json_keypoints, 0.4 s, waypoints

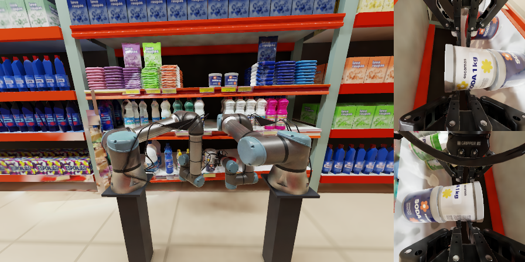R 573 -107 -237, 96 23 -18, 20 -8 98, 16. L 618 6 -232, 85 -49 -21, -19 9 -98, 15. Camera -559 14 277, 97 4 -25, 4 -100 -2
{"right": {"points": [458.0, -134.4, -216.0, 569.2, -105.3, -254.5, 576.3, -108.0, -219.6]}, "left": {"points": [515.9, 64.9, -206.6, 614.2, 8.0, -249.1, 620.9, 4.8, -214.9]}}

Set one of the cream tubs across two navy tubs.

{"right": {"points": [459.5, -129.3, -212.3, 571.2, -101.2, -250.2, 578.1, -104.0, -215.9]}, "left": {"points": [513.9, 60.7, -204.9, 612.3, 3.9, -247.3, 619.0, 0.8, -212.7]}}
